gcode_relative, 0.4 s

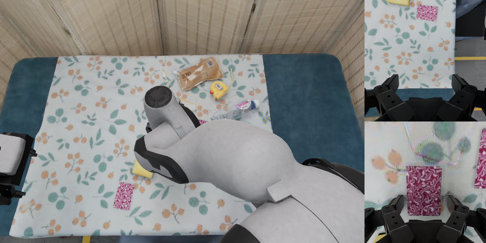R 525 70 14, 0 0 -100, -23 -97 0, 71. L 342 378 296, -2 2 -100, -100 4 2, 85. Camera 240 2 863, 38 2 -92, 1 -100 -1

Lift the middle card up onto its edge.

T1 G91 G1 X0.6 Y-0.2 Z-0.2 A-0.1 B0.0 C0.0 S70.6
